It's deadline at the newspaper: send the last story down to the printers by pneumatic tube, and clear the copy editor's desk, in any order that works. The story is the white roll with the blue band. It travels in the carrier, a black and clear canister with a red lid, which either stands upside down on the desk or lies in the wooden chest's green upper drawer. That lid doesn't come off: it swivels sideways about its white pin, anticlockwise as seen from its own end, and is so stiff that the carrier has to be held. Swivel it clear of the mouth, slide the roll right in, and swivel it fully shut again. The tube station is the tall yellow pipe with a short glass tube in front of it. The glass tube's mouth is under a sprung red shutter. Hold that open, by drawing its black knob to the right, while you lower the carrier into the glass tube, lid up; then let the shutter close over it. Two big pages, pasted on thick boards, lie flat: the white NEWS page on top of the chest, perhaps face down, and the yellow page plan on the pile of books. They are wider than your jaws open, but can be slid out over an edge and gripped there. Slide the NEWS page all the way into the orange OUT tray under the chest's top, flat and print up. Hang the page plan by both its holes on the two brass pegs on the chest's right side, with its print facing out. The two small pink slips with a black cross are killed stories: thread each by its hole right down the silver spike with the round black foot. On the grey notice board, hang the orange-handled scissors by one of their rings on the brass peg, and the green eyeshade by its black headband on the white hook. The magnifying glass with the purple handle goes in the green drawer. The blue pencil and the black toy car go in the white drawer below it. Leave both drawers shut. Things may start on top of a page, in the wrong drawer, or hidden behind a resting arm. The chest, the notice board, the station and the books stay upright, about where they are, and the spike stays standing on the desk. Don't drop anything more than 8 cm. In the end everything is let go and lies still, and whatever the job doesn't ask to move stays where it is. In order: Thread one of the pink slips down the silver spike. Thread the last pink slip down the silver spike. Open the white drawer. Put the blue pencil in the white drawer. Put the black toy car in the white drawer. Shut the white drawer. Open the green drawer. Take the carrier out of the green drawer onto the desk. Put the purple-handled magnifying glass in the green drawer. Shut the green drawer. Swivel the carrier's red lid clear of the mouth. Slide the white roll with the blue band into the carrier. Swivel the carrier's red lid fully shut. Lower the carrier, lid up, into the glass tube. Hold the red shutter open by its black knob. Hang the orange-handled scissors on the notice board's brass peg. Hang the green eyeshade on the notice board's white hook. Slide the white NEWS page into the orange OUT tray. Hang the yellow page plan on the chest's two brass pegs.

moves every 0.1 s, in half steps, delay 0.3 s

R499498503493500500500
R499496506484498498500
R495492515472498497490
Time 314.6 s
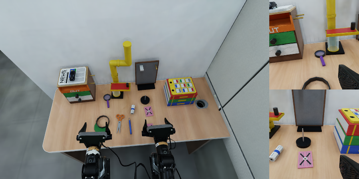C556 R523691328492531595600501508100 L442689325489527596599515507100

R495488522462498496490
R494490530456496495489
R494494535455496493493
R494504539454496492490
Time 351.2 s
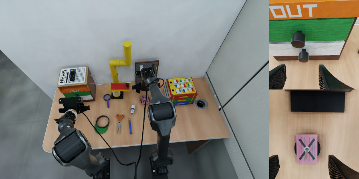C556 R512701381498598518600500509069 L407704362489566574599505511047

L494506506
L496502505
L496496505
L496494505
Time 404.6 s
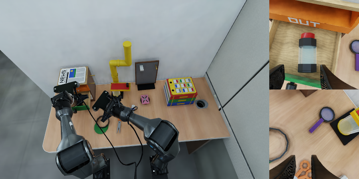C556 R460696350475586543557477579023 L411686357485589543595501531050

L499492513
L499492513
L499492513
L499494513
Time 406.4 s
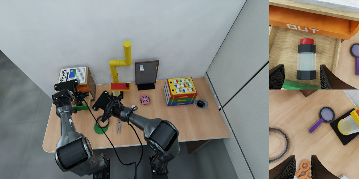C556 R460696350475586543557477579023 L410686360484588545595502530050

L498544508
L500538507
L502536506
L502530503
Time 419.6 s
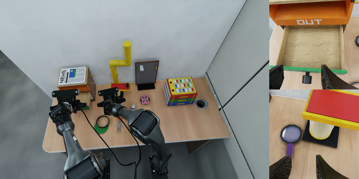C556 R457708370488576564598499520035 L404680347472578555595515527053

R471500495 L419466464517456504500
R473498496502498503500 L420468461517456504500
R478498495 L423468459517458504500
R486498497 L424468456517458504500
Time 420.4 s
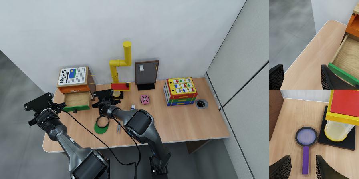C556 R451709369485574565598502520035 L380672331448573544570508571053

R493496497 L461484477510480505500
R494496499 L464486478509482503500
L466486481508484505500
L471488485506486506500
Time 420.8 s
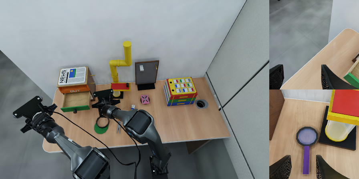C556 R451709369485574566598502521035 L374670326441571540560505580053

L475490490505488504500
L476492492505490504500
L477492494505492504500
L478494493505492504500
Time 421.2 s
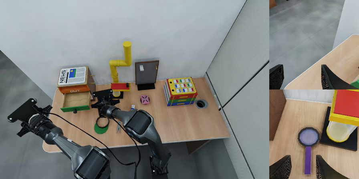C556 R450709369484574566598502521035 L371669322438569537554503584053

L478492493505492504500
L482494498505494504500
L485494503503498505500
L489496505
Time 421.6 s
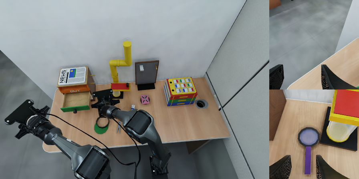C556 R450709369484574566598502521035 L370669320437569535550502586053

L489496505
L489498505
L490498507
L493498504
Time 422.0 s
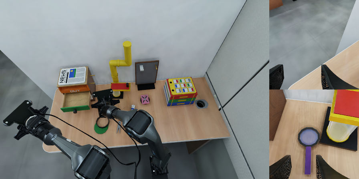C556 R450708369484574566598502521035 L369668320436568535549501587053

L497500502
hold
hold
hold
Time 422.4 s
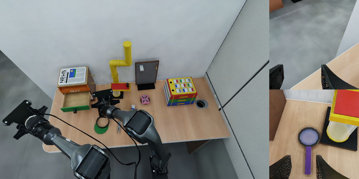C556 R450708369484574566598502521035 L368668320435567536549501587053

hold
R500512504
R499522510
R498542518
R494554520
R494544520500500500500
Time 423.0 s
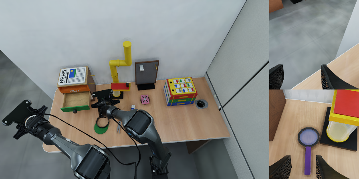C556 R450710370485574566598501520035 L368668320435567536549501587053

R496538519
R496532519
R498530518
R499522513
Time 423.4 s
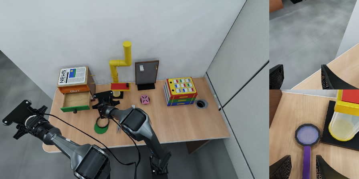C556 R449718372486574566598500521035 L368668320435567536549501587053

R498518511
R498516511
R498518511
R499518510
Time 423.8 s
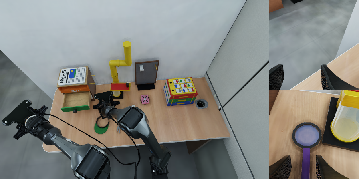C556 R449721374486574566598500521035 L368668320435567536549501587053

R499518510
R499516510
R500512507
R500508504
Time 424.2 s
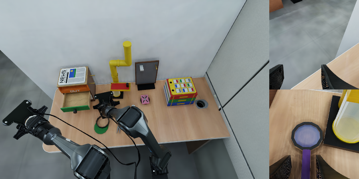C556 R449724375486574566598500521035 L368668320435567536549501587053

R500504504
R500504504
R500504504
R502504503
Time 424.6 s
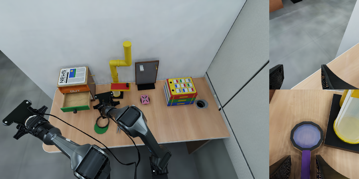C556 R449724375486574566598501521035 L368668320435567536549501587053

R501504502
hold
hold
hold
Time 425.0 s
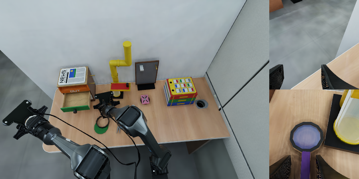C556 R449725376485574566598501521035 L368668320435567536549501587053

hold
R502500499500500500494
R502500499500500500494
R502502499500500500488
R502502499500500500488
R502502499500500500488
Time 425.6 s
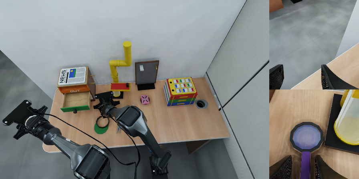C556 R449725376485574566598501521030 L368668320435567536549501587053

R502502499499500498489
R502502499499500498491
R502502499499500498493
R502502499500502500495
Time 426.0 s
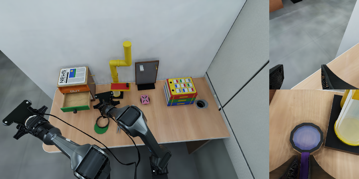C556 R448725376485573566598502521012 L368668320435567536549501587053

R502488499500502500495
R502476499500502500504
R502452496
R501428497500498500500
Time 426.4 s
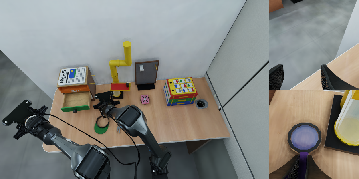C556 R449724376485574566598501521011 L368668320435567536549501587053

R498410489501492502500
R494404480502486503500
R494406473502482506500
R496412464499478506500
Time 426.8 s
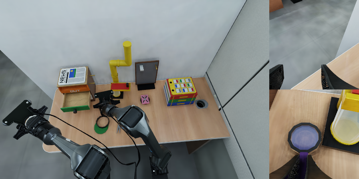C556 R449718374484575564597501522011 L368668320435567536549501587053

R493418459498474504500
R492420458496472505500
R484420458497470507500
R480420458497468507500
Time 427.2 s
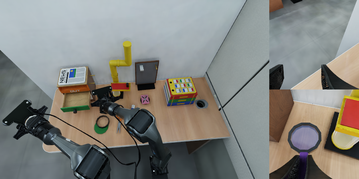C556 R448702369474575561594504535012 L368668320435567536549501587053

R472420461495466508500
R464418463497464509500
R452418467498460511500
R443422468498456511500
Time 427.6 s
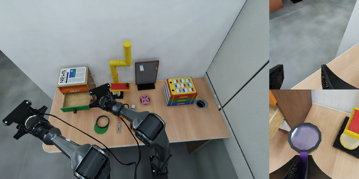C556 R445692362462577551586509551012 L368668320435567536549501587053

R430432474496454512500
R425442480497454514500
R416462488494454513500
R419480493495458510500
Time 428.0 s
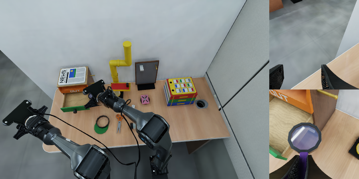C556 R436681358447576538570515569012 L368668320435567536549501587053

R440488496497470507500
R451492501500478507500
R457492504500482507500
R458492506500484507500
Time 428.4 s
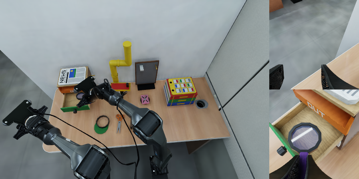C556 R425679357437574522553521582012 L368668320435567536549501587053

R463490505499486506500
R469490503499488506500
R474490505499490506500
R478490502500492504500
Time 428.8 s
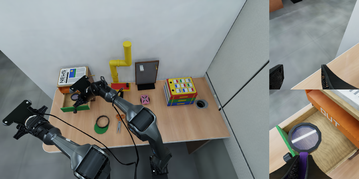C556 R419681358434574516546523586012 L368668320435567536549501587053

R479490504502492506500
R479490504502492506500
R479490504502494506500
R485488503
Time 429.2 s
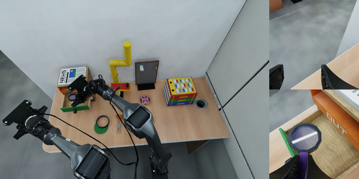C556 R416681358433573512542524588012 L368668320435567536549501587053

R491486501
R493484500
R493484500
R493484500
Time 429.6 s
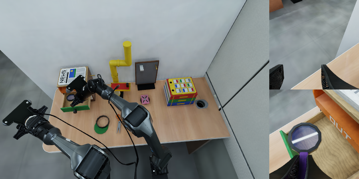C556 R414682359432573510540525588012 L368668320435567536549501587053

R493486500
R494488499
R497492499
R499496498
hold
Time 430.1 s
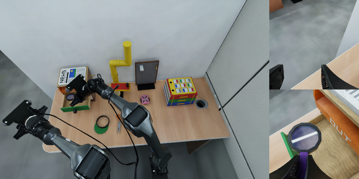C556 R414681359431572511539525589012 L368668320435567536549501587053

hold
R499510503
R499520506
R499542510
R499564517
R501574521
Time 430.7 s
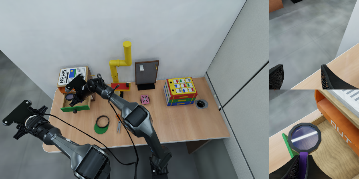C556 R413680359430571510538525589012 L368668320435567536549501587053

R502570522
R503552519
R504536517
R505522511
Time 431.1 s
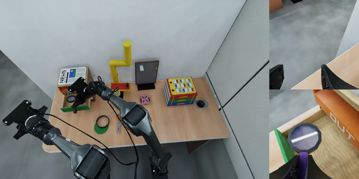C556 R413690360430571509538525589012 L368668320435567536549501587053

R505514508
R505512508499502498516
R505510508499502498516
R504510507499502498509
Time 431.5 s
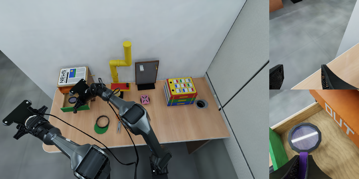C556 R413693361430571510538525589014 L368668320435567536549501587053

R503508505
R502506503
R502504503
R502494499
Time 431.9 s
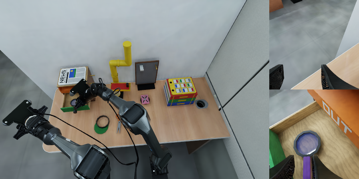C556 R413694362430571510538525589026 L368668320435567536549501587053

R501484497
R502464492
R501446487
R502430482
R501424480
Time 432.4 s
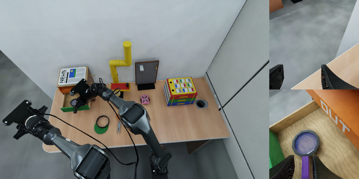C556 R413693362431572510539525588026 L368668320435567536549501587053

R501436480
R502450482
R501470483
R500482486
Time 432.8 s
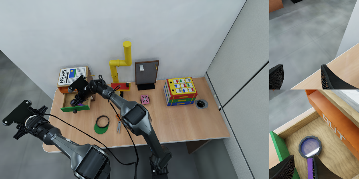C556 R414684362430571511540526588026 L368668320435567536549501587053

R500488488
R498488489
R498488489
R499488491
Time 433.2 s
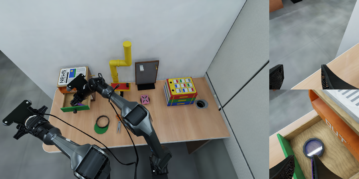C556 R414682361431571511540526588026 L368668320435567536549501587053

R500492496
R501496497
hold
hold
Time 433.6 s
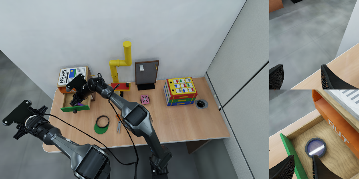C556 R414680360431571510539525588026 L368668320435567536549501587053

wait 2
R498506489504506500495
R498510478507510500495
R493518459514516500488
R491524449520522501489
